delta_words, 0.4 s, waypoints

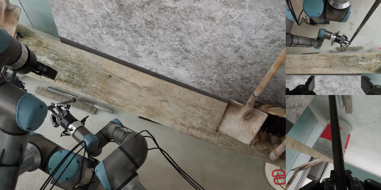R -453 1621 546, -71 24 66, -53 42 -73, 24. L -321 966 444, 7 98 20, -93 -1 38, 87. Camera 1994, 0 94 35, 100 0 0

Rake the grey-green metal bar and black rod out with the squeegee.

R left 25 up 28 near 12 tipnear 15 ccw 2 tipleft 5 close 24 L right 0
